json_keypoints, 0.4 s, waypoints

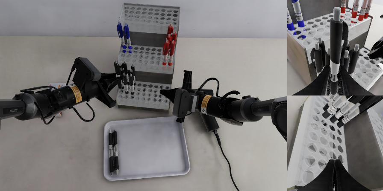R 423 -36 75, 45 80 -38, 74 -11 66, 0. L 420 118 148, 64 -69 -34, -73 -68 1, 10. Camera 12 5 718, 52 4 -85, 4 -100 -2
{"right": {"points": [368.3, -133.0, 120.9, 415.3, -35.4, 68.4, 430.2, -37.5, 81.6]}, "left": {"points": [343.8, 201.1, 189.1, 409.3, 108.2, 148.0, 431.0, 128.2, 147.8]}}

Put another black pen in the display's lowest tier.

{"right": {"points": [365.7, -133.8, 114.5, 411.3, -37.2, 58.9, 426.5, -39.0, 71.7]}, "left": {"points": [344.7, 201.1, 182.3, 413.9, 111.1, 142.1, 428.6, 124.7, 141.9]}}
